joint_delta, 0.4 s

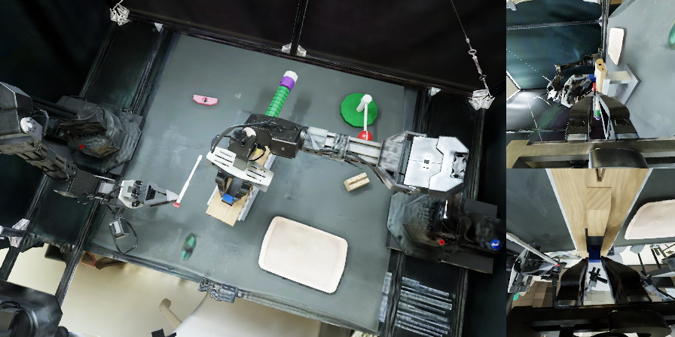R joints -4 28 -17 33 74 89, -88 52 157, -51 13 -85, -18 -98 -4, 23. L joints -66 15 68 108 87 -83, -125 177 142, 10 -100 -1, 1 1 -100, 4. Camera -204 -40 936, 24 7 -97, 26 -97 0

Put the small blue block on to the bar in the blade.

R499505506503494495477 L500500500500500500496
